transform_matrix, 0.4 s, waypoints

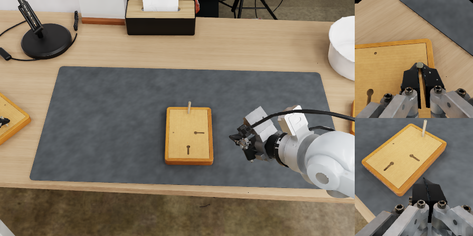R 591 -97 102, 58 49 -65, 65 -76 0, 0. L 670 478 42, 62 -40 -67, -59 -81 -6, 6. Camera 78 17 841, 61 2 -79, 3 -100 0
right matrix: 0.494 0.645 0.583 0.591 0.417 -0.764 0.492 -0.097 0.763 0.000 -0.647 0.102; gripper: 0.000
left matrix: 0.522 -0.588 0.618 0.670 -0.431 -0.807 -0.404 0.478 0.736 -0.055 -0.675 0.042; gripper: 0.006

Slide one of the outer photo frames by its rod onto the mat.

right matrix: 0.494 0.645 0.584 0.591 0.417 -0.764 0.492 -0.097 0.763 0.000 -0.646 0.102
left matrix: 0.512 -0.583 0.630 0.668 -0.435 -0.809 -0.396 0.467 0.741 -0.071 -0.668 0.052; gripper: 0.000
